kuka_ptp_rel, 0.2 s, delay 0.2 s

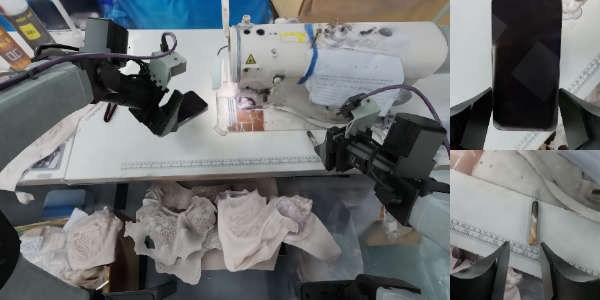R joints -10 73 27 9 -24 -17, 328 -248 63, 79 27 -56, 33 -95 0, 36. L joints -8 106 79 -35 27 35, 409 135 88, 34 -51 -79, -77 -63 7, 77. Camera 79 14 575, 43 -4 -90, -5 -100 2

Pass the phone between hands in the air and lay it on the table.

R: PTP_REL {A1 0.10, A2 0.06, A3 0.16, A4 -0.16, A5 0.11, A6 -0.15}
R: GRIP(35.9)
L: PTP_REL {A1 -1.82, A2 0.68, A3 -0.03, A4 3.23, A5 -6.05, A6 -7.52}
L: GRIP(35.3)
